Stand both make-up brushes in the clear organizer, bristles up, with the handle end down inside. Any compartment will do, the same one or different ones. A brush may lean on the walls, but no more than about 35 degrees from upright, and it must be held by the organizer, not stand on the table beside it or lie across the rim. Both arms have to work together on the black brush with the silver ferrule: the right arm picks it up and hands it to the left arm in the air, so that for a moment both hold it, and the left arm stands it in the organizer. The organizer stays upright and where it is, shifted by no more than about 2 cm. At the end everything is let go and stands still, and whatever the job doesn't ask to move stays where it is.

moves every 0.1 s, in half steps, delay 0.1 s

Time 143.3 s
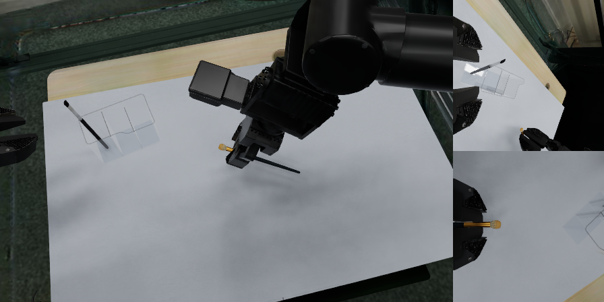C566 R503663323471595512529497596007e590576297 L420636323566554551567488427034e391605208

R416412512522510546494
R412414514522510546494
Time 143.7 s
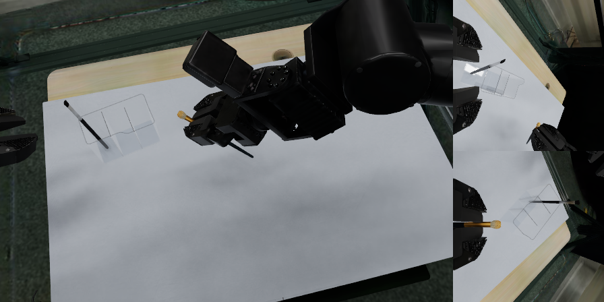C566 R483641329440572533540491591007e599581294 L420636323566554551567488427034e391605208

R412426514523512550494
R414434512522512548494
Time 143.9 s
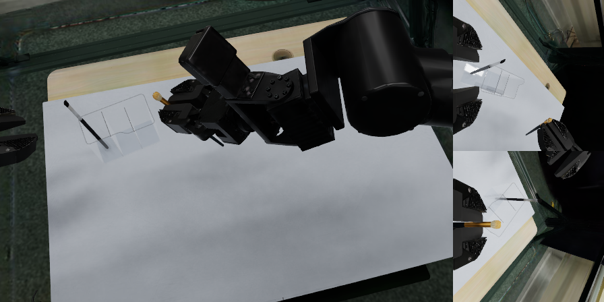C566 R474632332429556543546490588007e600587293 L420636323566554551567488427034e391605208

R414440512522510548494
R418450512520510546494
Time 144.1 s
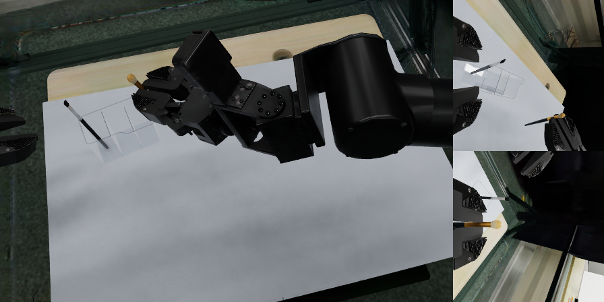C566 R465624334422538550551491585007e598594293 L420636323566554551567488427034e391605208

R420458515520510546494
R430476515516510540494e435590484
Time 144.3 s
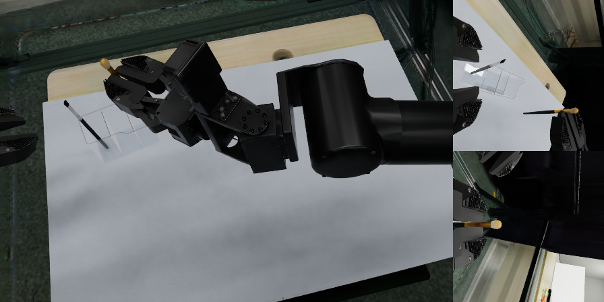C566 R458618335420524554554493584007e595599293 L420636323566554551567488427034e391605208

R440496514513510533494e434586478
R462514515508508523494
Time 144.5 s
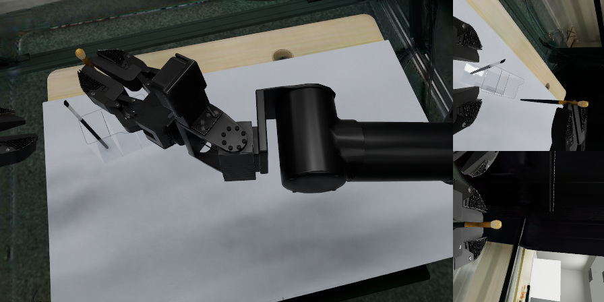C566 R448613337419504559558495581007e587609291 L420636323566554551567488427034e391605208

R479530512503504512494
R493554509
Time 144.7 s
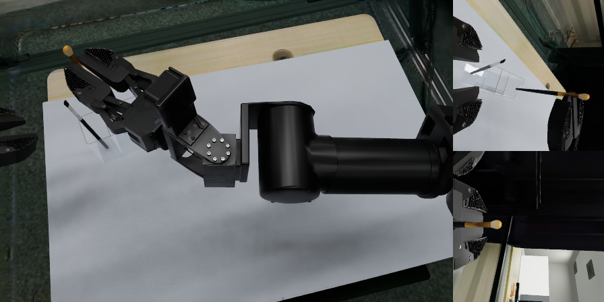C566 R445614338420496560560498580007e582615289 L420636323566554551567488427034e391605208

R498572504
R502598502
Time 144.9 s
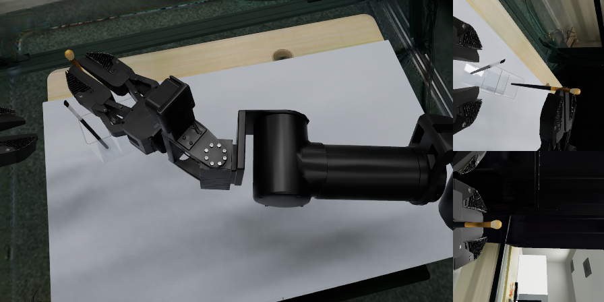C566 R444617338420494560561499580007e581617288 L420636323566554551567488427034e391605208

R502612500e486560456
R502608500e484558456
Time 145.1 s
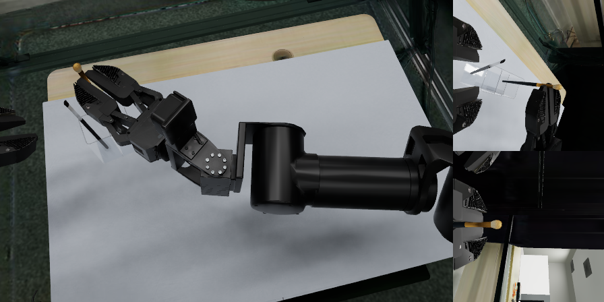C566 R444625339420494560560498580007e580620286 L420636323566554551567488427034e391605208

R504596502
R504564504
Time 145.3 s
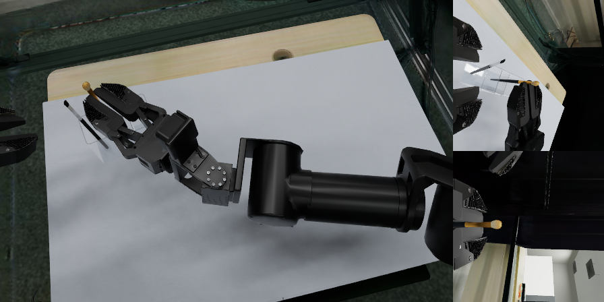C566 R444638338420495560560498580007e578627281 L420636323566554551567488427034e391605208

R502550502
R502526500
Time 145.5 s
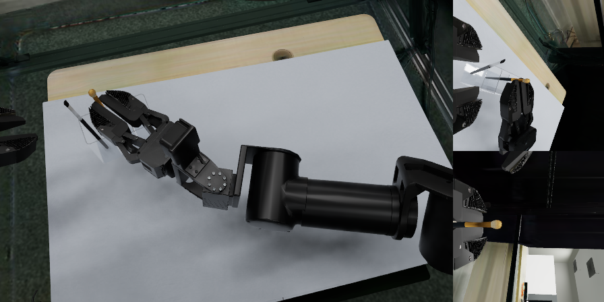C566 R444643339421495561561499579007e576630279 L420636323566554551567488427034e391605208

R502512500
R500504500
